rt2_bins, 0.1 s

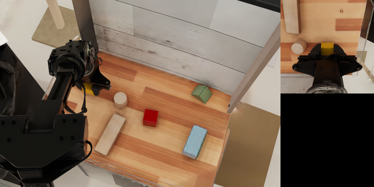R 317 113 41, 0 0 -100, 1 100 0, 29. Camera 69 -92 782, 34 12 -93, 34 -94 0

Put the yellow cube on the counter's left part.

0 128 128 126 128 128 128 255
